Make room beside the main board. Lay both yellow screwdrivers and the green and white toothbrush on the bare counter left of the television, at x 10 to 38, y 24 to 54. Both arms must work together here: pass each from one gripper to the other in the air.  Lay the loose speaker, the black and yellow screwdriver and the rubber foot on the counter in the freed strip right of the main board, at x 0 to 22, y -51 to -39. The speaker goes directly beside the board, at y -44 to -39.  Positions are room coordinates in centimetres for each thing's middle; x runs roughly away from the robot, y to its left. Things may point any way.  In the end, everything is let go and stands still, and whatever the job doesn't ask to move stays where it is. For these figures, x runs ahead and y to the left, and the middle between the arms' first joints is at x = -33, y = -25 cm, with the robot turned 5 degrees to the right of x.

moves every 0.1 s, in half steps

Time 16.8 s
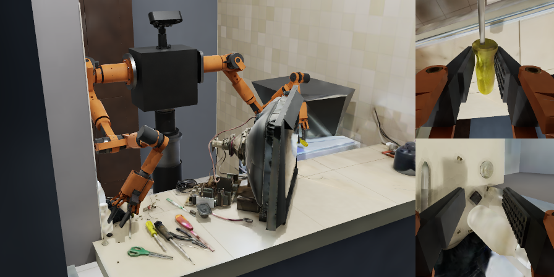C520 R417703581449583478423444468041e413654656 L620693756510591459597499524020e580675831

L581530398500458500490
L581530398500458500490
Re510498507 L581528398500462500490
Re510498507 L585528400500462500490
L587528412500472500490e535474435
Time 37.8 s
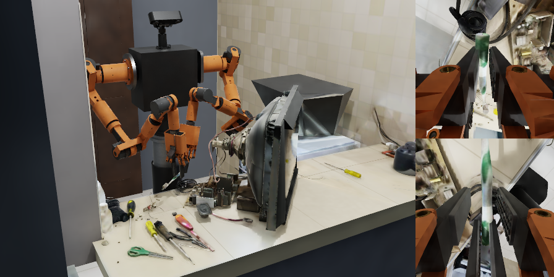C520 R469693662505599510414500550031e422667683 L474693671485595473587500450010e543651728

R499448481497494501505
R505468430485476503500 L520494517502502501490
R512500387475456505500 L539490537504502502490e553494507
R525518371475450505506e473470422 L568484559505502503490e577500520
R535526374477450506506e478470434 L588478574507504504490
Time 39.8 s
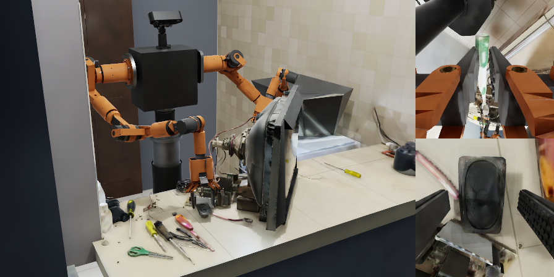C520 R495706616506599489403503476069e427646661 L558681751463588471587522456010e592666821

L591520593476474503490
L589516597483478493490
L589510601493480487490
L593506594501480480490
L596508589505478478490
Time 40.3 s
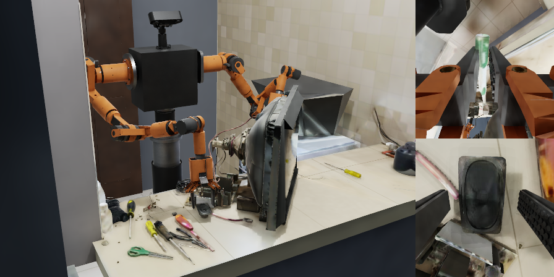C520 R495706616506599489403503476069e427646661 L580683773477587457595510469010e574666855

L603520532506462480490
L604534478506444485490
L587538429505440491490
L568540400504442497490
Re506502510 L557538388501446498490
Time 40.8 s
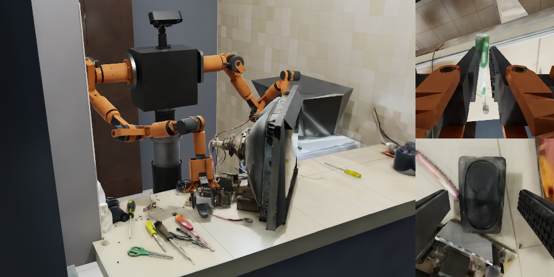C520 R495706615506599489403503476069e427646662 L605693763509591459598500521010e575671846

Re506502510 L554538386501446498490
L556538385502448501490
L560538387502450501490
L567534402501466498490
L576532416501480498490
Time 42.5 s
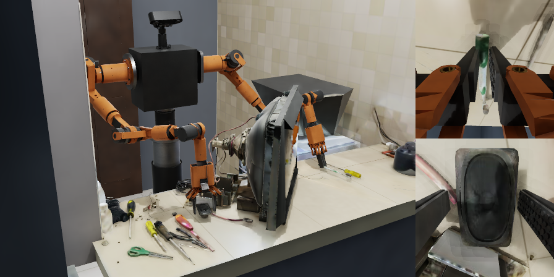C520 R496713616506599490402504478065e427648664 L640711724525592468579499561010e591670812

R500506500499500502460 L523526490
R500502500500500500460 L506518497
R501500498500500500460 L500506500
R501500498500500500460
R500500500500500500460
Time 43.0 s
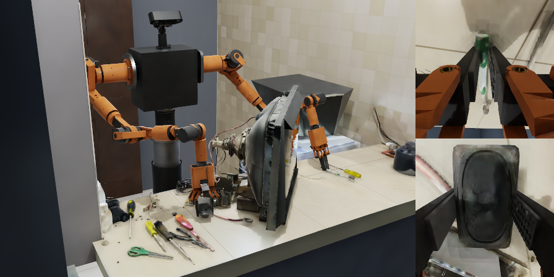C520 R497714616506599490402504478049e428647664 L642713723525592468579500561010e592669812

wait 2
R489478499500498500490 L500500500500498500521
R479454498500496500490 L500498500500498500521
R444452516500486500490 L491472509500500500519
R409460531500478500490 L483446520500502500505e525474522
R403484564502472501490 L446432535502514505500e528468533
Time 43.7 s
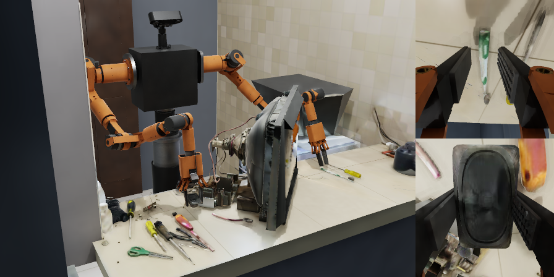C520 R484703621508599490406504466049e419656664 L638706726524592468580500560029e594667815

R418494586500468500490 L417426546504526509500
R426504597500468500490 L395436549507534513500
R431506601502468501490 L385446550508538515500
R440512606502470501490 L379452545506544514500
R451516610500472500490e465554558 L377456537502550513500
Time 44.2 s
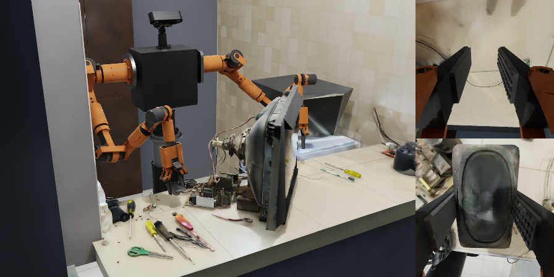C520 R466704647511599493420504440049e405673673 L608691737501595469595509529029e598662820

R470534582500482500490e471546555 L372466523498562508500e493508492
R487548550500492500490 L369476512495572504500e490516481
R495542522 L373490492488576501500
R497532505 L378500479483580498500
R500514500500500500516 L376508466483574498500
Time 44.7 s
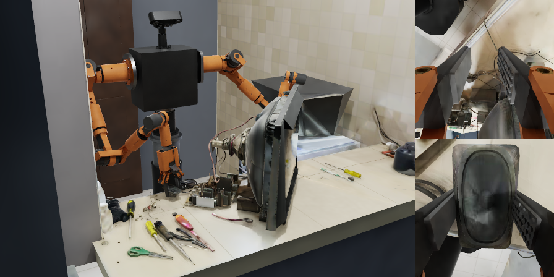C520 R463713657511599494424504435049e400680681 L575687736478592468592508461029e595666814

R500502500500500500516 L372510455484566496500
R497476501500500500515 L371510448485552494500
R495454504500500500507 L374506443488540493500
R479446471492504498500 L379506438490528493500
R465448438487510495500 L381504435492518494500
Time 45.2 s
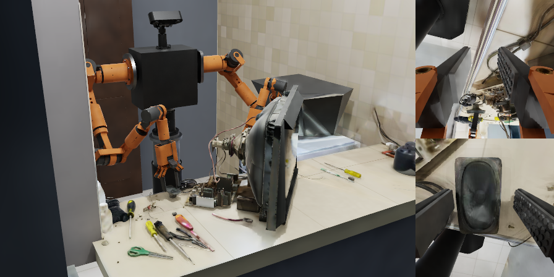C520 R460705653512599490423503436062e400678678 L542690722470590469569498428029e586672794

R452464411481514492500 L380504432492514494500e433526388
R448480398477516492500 L380504432490514493500e422522391
R447492391479518493500 L385504435491512495500
R452496389483516493500 L392504439493510496500
R460504388489514494489 L423502457496508495500
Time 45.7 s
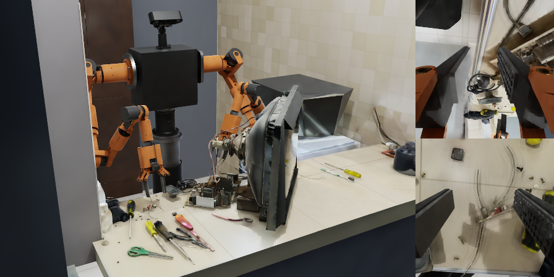C520 R448701626515595472415498448061e388678669 L513691706471589466561489421029e570676770

R467510387496512495489e472492476 L450500474497506496500
R475518389501510498480e486486475 L478500486
R483522396505510498490 L493500496e486506497
R490526429503506499492 Le489506503
R497528458
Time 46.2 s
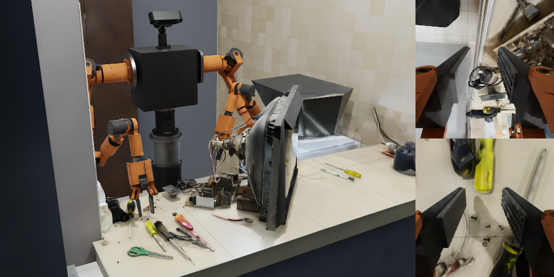C520 R443706601515595471411500455039e384675663 L508691703472589465559488421029e566676765

R500518482
R500504496
hold
hold
R507518495501508498495
R515534490501516498495
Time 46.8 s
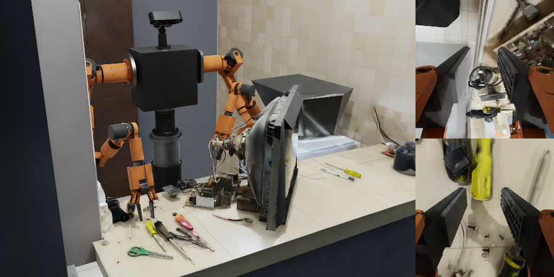C520 R443710599514595471409501458035e384675664 L508691703472589465559488421029e566676765

R512536490502508501500
R507532490
R503518495500500500467
R501506498500500500467
R502500501500500500479
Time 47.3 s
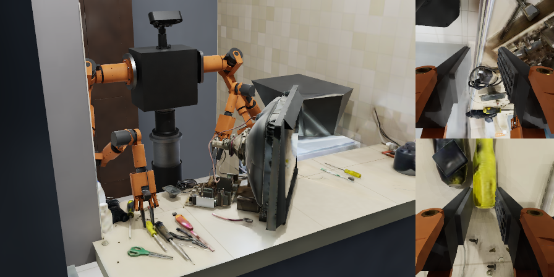C520 R445714598513595471408501461023e385676665 L508691703472589465559488421029e566676765

R500500500500500500479
R500500500500500500479
hold
R488478505500506500490
R477454508500512500490
R494442551495482504490
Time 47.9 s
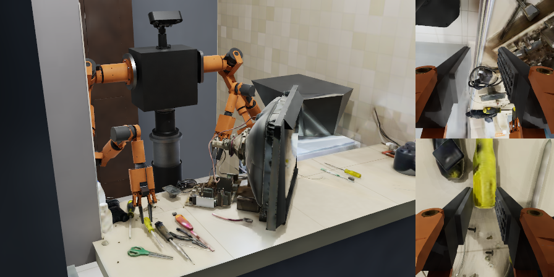C520 R443709601512595470408500461023e385675664 L508691703472589465559488421029e566676765

R513438591494450508490
R519448614495438509490
R523458623498434508490
R520460628502434505490
R518458629507438504490
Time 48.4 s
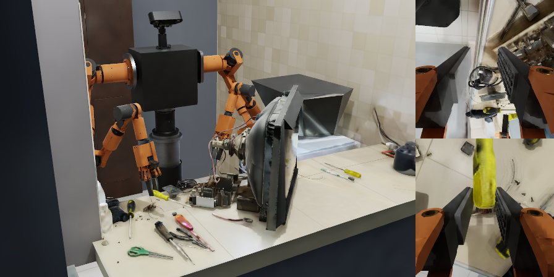C520 R447697628521595477439494421023e384676665 L508691703472589465559488421029e566676765

R516456628510438503490 L487494486499498502500
R519456627508436502490 L475490475500496504500
R531470609506428506490 L456482459503496508508
R545482591504418509490 L444476443504494509508
R556494566502416510490 L433470433502492510511e440482434
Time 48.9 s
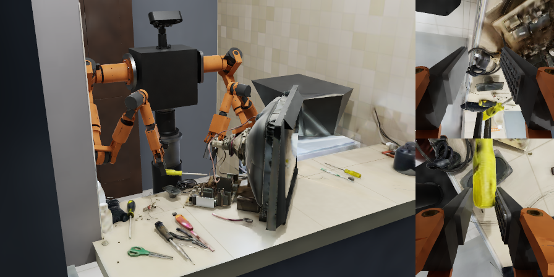C520 R455688660523597501509499400023e395671663 L499687693468589466564493423036e558674755

R562500546499416511490 L430470431502492510508e440478439
R560506532499422511490 L437474440504494509509
R558510524497428510490 L448476448503496508506
R541508513496452507490 L464482465502496505505
R526504507498472504490e529486504 L475488478
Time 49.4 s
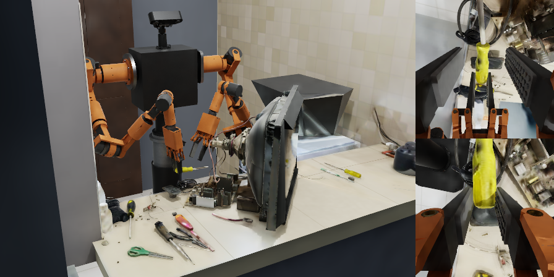C520 R468690667511599509563501422023e405663658 L486682681464587466568499426045e547669744

R512504504501486503490e517498511 L488496489e513486489
R504500502 L496498495e520492497
hold
hold
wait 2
L488524493499500502500
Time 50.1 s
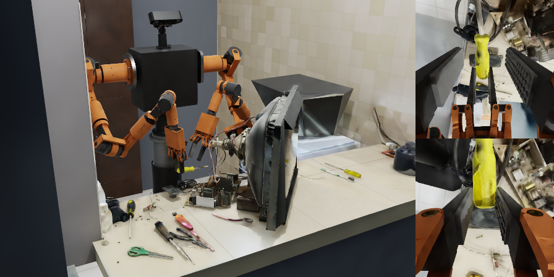C520 R470690667510599510568501427023e407662659 L484682679464587466568499427045e549667743

L478548486
L476554485502500501492
L480548483502500501492e507508513
L488528489500500500460e516498504
Re506508514 L499510497500500500462
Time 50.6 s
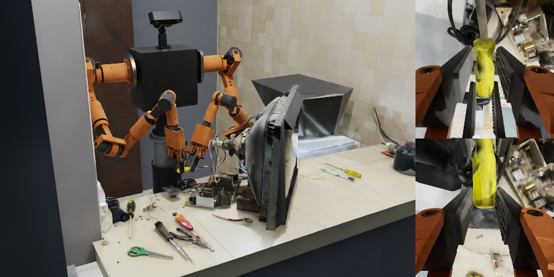C520 R470690667510599510568500427023e408662659 L480692675464587466568500427023e549670746

Re508510515 L500500500500500500475
L500500500500500500479
R499500502500500500524 L500500500500500500479e518492496
R500500500500500500524 L500500500500500500479e521490495
R492478494498508499522
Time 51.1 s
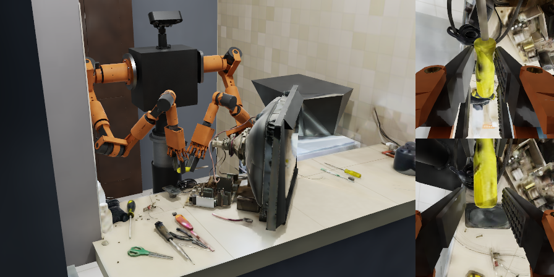C520 R470690667510599510568501426040e409663661 L480692675464587466568500427022e551669745

R486456488498516499506
R469474477494544499500 L516484517
R455504469491568500500 L531470535503500499490
R446522469491576500500 L554452556508502497490e544474489
R445526467491578500500 L568436572509504496490e551466484
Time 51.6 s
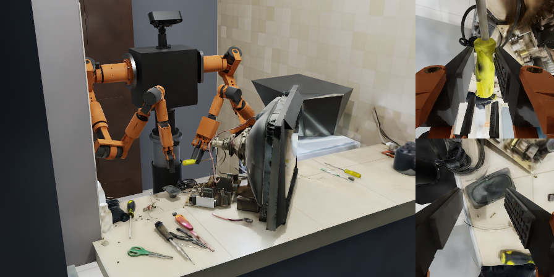C520 R460688660512599497521495402045e405667663 L488685684464588470567502426022e557666745

R444526464491578500500 L579432578507504495490
R444526461492578503500 L580434580506504497490
R441526453496578503500 L586442582
R439526448498580504500 L590448582500504500490
R438524442503582504500 L597462583495508502490
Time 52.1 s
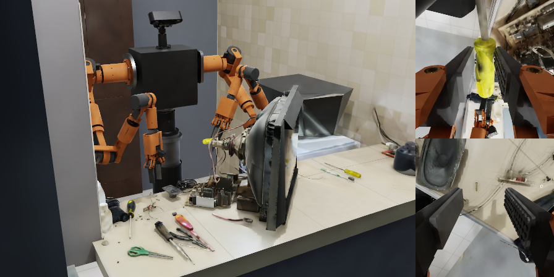C520 R445694648503599486449490415045e398673667 L510669706464590474564503423022e572661748

R438522438504580505500 L599470582492508503490e559512560
R435522430507578504506 L605482580490506506490e559526585
R435522425510578503506 L603490579486508509490
R438528429510574503507 L607500579486506509490
R444532434510570503500 L607504579487506507490
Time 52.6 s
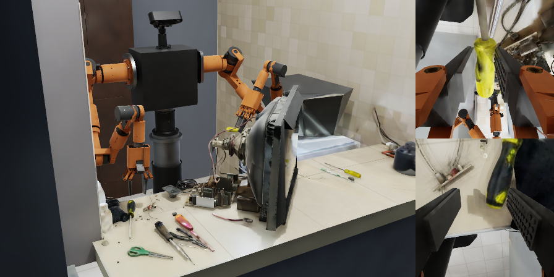C520 R428700630493600496405492470050e393674665 L537665727457584467557497418022e587667775

R464538461506542501500 L607518575487506502490
R482540483502516501500 L609530571489508499490
R491524495 L608546566494508494490
R498506499 L606556560496508491490
L601570553497508485490
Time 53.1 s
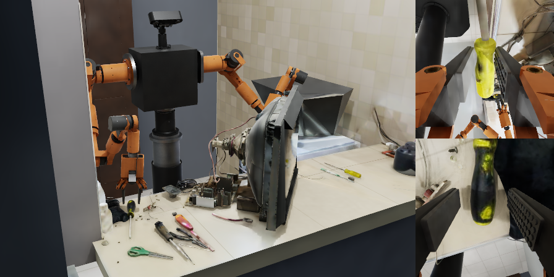C520 R424707626492600499402492483051e390675666 L562673742457582463549487414022e588673806

L599580548500508479490
L599586536504506480490
L601586526506504480490
L605580503513502484490
Re508502506 L607574486517498489490
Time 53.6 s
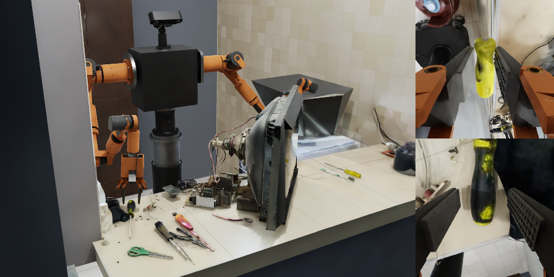C520 R424706626492600499402492483051e390675666 L589695750470590469540483410022e586673823

Re508502506 L603556459522496496490
L599544441527490501490
L572524445520492501490
L544512460512494502490
L520502479505496503490
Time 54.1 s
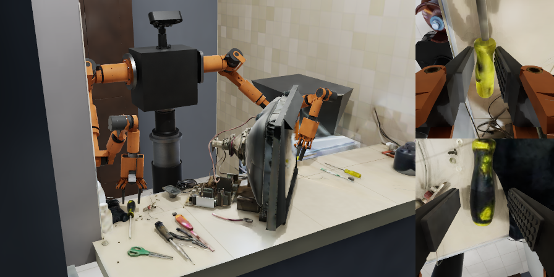C520 R424706626491600499402491484051e391675667 L611706738472595485546499411022e597665806

L506498494
hold
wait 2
R500518496500502500500 L522514493
R499534493500506500500 L546528486
R497536496 L541536487
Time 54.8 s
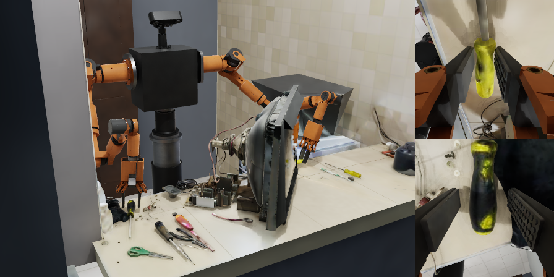C520 R424710625491600499402491485051e391676668 L615709737470594485545500411022e599663804

R498532499 L527538492
R498520499500500500460 L512522495
R499506502500500500460 L503506499
R500500500500500500460
R500500500500500500469
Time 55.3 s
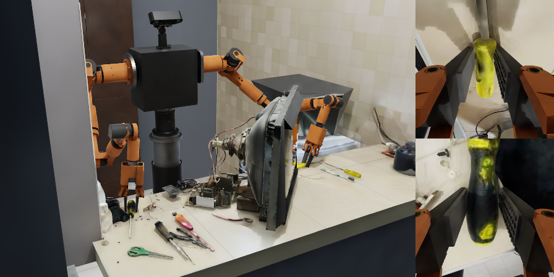C520 R424714625491600499401491485033e390677670 L619714736471595485546500411022e599663803

R500500500500500500469
R500500500500500500469
R502474501 L500500500501502498520
R504450502 L500498500501502498520
R542444511500484500490 L505476503500500500518
R579448521500466500490 L511454506500500500505
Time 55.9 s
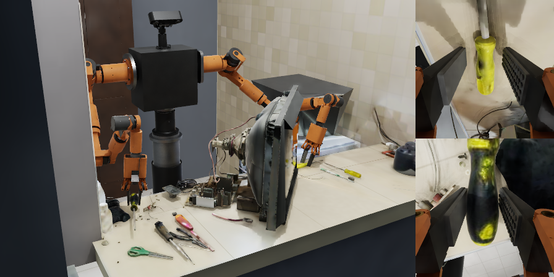C520 R429705626492600498403492478033e395674667 L620711736471595486545500411039e600662803

R608470530500454500490 L503430499505500491500
R621492532500448500490 L492416494507500486500
R624500536500446500490 L490436493505502487500
R622500535498446499490 L494458494503502490500
R583528523498464499490 L495480497
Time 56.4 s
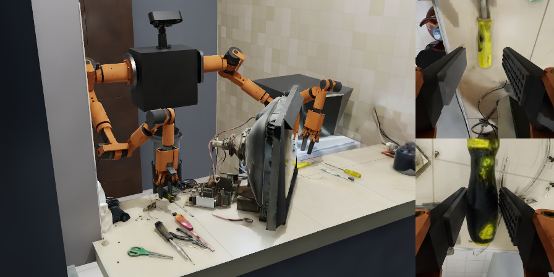C520 R459704635494600495423492437033e410667669 L618696735480597490545500411039e603657798

R545556513500482500490 L499494497
R514556507502492501490
R503542504
R500520500500500500514
R500504500500500500514
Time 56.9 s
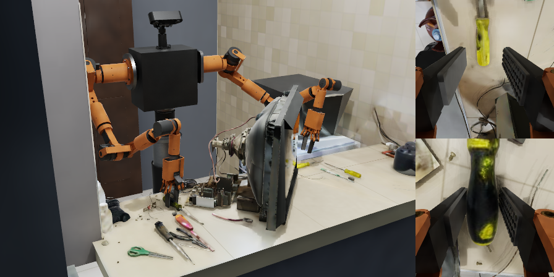C520 R463714636494600495427492433037e411670672 L619695735481598489545499411039e604657798

R502478501500500500513
R501458503500500500506
R496438507
R493428514
R490442515
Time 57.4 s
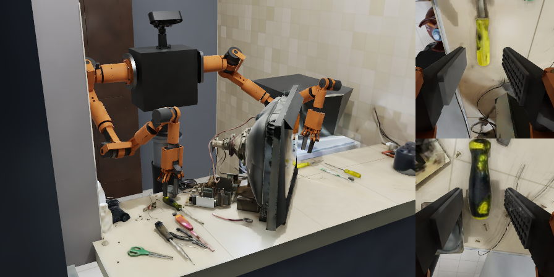C520 R462703637493600495427491432045e413666669 L619695735481598489545499411039e604657798

R489462512
R492484507
R496496503
hold
hold
